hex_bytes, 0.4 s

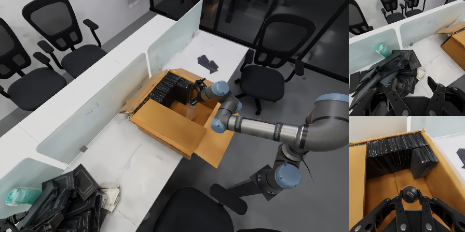R 128 884 624, -33 87 36, 73 0 68, 47. L -458 684 -37, -23 88 42, 87 0 49, 88. Camera 1107, 0 87 50, 100 0 0

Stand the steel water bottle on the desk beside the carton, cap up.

87E8057227FE7F97FEEC6800800800800800800000
